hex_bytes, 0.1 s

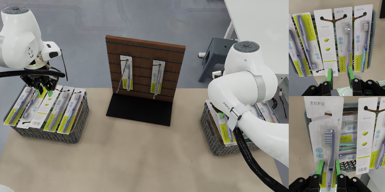R 352 749 462, 14 99 -2, 99 -14 7, 20. L -367 709 522, -4 99 -10, 99 2 -14, 31. Camera 956, 3 81 59, 100 -3 0

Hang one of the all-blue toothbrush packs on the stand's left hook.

78A6C37497778ED896FE98008008008008008009F2
